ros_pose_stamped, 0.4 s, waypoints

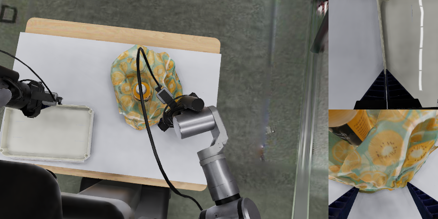R 329 -214 22, 27 31 -91, 76 -65 1, 103. L 291 240 29, 0 -26 -96, -100 0 0, 4. Camera 183 -201 1033, 14 2 -99, 12 -99 0
right_pose: {position: {x: 0.3288, y: -0.2137, z: 0.0222}, orientation: {x: -0.887, y: -0.412, z: -0.189, w: 0.085}}
right_gripper: {position: 0.1034}
left_pose: {position: {x: 0.2910, y: 0.2396, z: 0.0290}, orientation: {x: 0.699, y: -0.703, z: 0.093, w: 0.095}}
left_gripper: {position: 0.0041}

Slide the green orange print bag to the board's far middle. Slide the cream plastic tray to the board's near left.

right_pose: {position: {x: 0.3478, y: -0.1689, z: 0.0232}, orientation: {x: -0.887, y: -0.412, z: -0.190, w: 0.087}}
left_pose: {position: {x: 0.2865, y: 0.2435, z: 0.0294}, orientation: {x: 0.690, y: -0.712, z: 0.091, w: 0.092}}
left_gripper: {position: 0.0000}
